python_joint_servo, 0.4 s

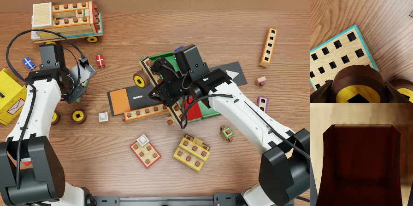R joints 29 101 74 -33 -32 -5, 332 32 153, 14 67 -73, 71 -58 -40, 27. L joints 8 99 69 -40 0 56, 381 300 101, 35 4 -94, -70 -66 -29, 51. Camera 31 40 899, 34 -1 -94, -2 -100 0
right.servo_j([0.506, 1.766, 1.292, -0.567, -0.554, -0.086])
right.gripper.move(0.027)
left.servo_j([0.141, 1.725, 1.199, -0.698, 0.005, 0.980])
left.gripper.move(0.051)

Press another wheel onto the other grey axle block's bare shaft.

right.servo_j([0.522, 1.793, 1.331, -0.561, -0.521, -0.039])
right.gripper.move(0.000)
left.servo_j([-0.135, 1.164, 0.611, -0.348, 0.097, 1.190])
left.gripper.move(0.011)
